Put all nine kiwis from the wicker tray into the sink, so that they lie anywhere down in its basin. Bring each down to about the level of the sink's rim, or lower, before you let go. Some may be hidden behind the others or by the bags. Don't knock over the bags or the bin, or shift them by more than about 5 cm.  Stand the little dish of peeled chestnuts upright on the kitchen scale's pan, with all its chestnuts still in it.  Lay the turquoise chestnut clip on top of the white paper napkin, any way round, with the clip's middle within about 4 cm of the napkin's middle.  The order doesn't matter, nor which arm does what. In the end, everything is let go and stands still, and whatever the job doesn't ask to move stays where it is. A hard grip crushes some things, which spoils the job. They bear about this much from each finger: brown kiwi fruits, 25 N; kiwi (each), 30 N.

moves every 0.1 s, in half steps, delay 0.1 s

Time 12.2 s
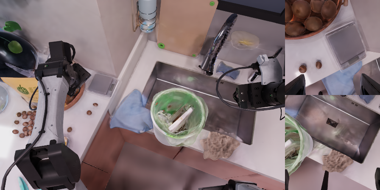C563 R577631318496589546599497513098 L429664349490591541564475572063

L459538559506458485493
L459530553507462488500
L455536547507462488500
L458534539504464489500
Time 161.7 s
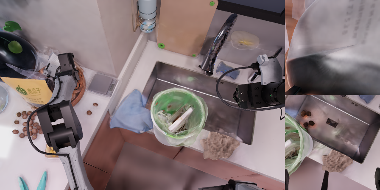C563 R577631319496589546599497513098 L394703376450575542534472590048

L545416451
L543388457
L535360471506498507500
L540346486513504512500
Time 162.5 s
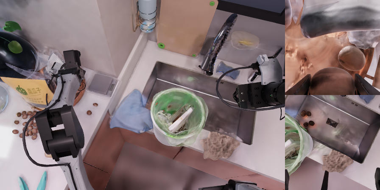C563 R577631319496589546599497513098 L409693368457581541540476589048

L569394495516526519500
L569392500520528519500
L571394507525532519500
L570398509527534519500
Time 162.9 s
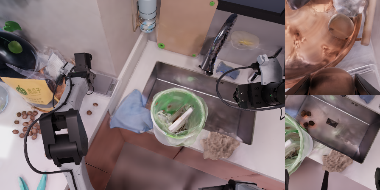C563 R577631319496589546599497513098 L422692365463581545554480582048

L553402508527528518500
L556408512527532518500
L560412511527534518500
L549412513527528518500
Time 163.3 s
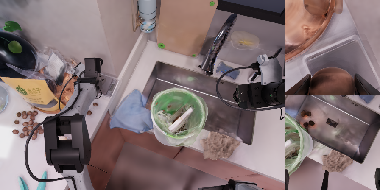C563 R577631319496589546599497513098 L434692364470580552569481570048

L557416514528532516500
L562418517530536516500
L546416514529528514500
L553418517531532515500
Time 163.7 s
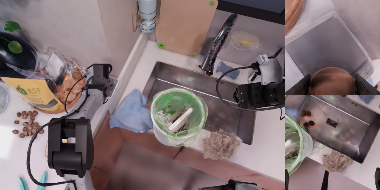C563 R577631319496589546599497513098 L445695362479580557581482555048

L559420519531534515500
L545418516532528513500
L555424520532532513500
L560428522532536513500
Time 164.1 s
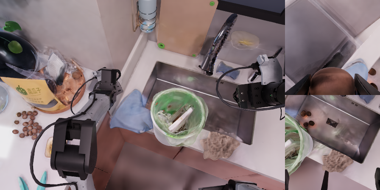C563 R577631319496589546599497513098 L455698361488579560591484539048

L544422524532528511500
L554432526530532510500
L560442527528536511500
L545442527529528509500
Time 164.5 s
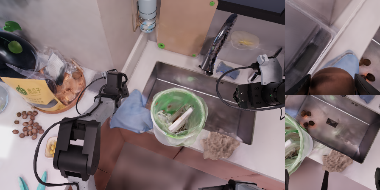C563 R577631319496589546599497513098 L465700361498577564596485521048

L553460528526532510500
L556480527523534512500
L543482526522528511500
L550488527520532510500
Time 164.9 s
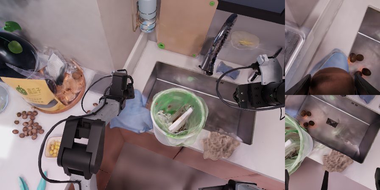C563 R577631319496589546599497513098 L474702362508575566599487503048

L556486533522536509500
L546476536524528510500
L554478543525532508500
L559472552527536507500
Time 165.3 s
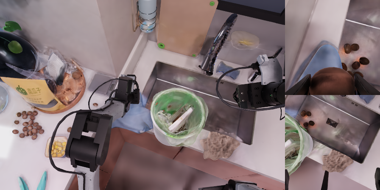C563 R577631319496589546599497513098 L481712361518577561598489486048

L552460558530530506500
L553470556529532508500
L557478556527536507500
L552474558527532507500
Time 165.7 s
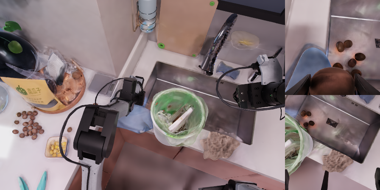C563 R577631319496589546599497513098 L489718364527577558594491468048

L555480557526534506500
L557484556526536506500
L553478556526532506500
L555488550523536507500
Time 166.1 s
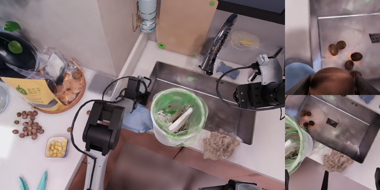C563 R577631319496589546599497513098 L497726368536576555587493452048

L558494549520538508500
L553488550519534506500
L554496543519534507500
L555502540517536507500
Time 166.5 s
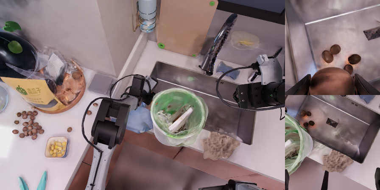C563 R577631319496589546599497513098 L505734372544575549577496436048

L554500543517534507500
L552506538516532504500
L546506531516526504500
L540502534516522504500
